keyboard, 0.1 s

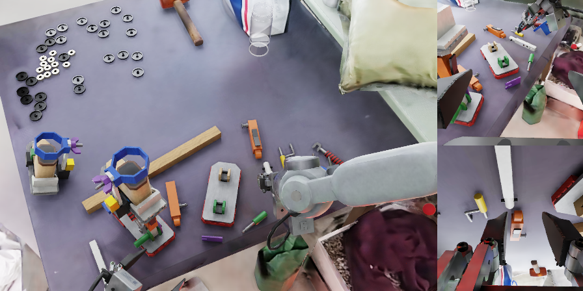R 122 952 533, -12 82 56, -98 -2 -17, 36. L -101 828 275, 56 35 76, 80 0 -59, 95. Camera 1030, 0 84 55, 100 0 0

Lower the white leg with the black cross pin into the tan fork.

R> d3 f3 i1 x1 L> x1
